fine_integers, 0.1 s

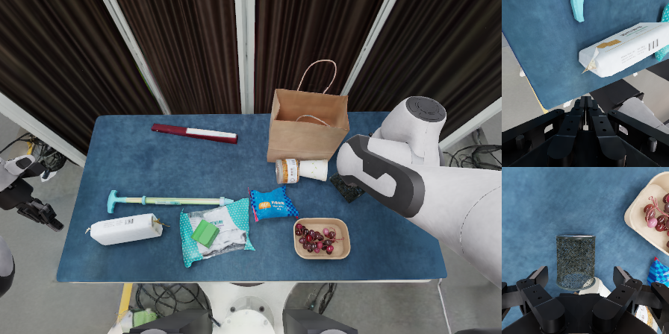R 472 -340 145, -1 0 -100, -55 84 0, 85. L 332 505 150, -42 -38 -82, -11 -88 46, 1. Camera 182 -27 874, 40 1 -91, 0 -100 -1
47176,-34006,14475,8990,-30011,0,8497,33239,50535,15050,26259,-2849,-5507,120

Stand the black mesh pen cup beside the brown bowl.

47995,-34797,14584,8480,-30177,-13,8500,33247,50534,15049,26258,-2846,-5509,0
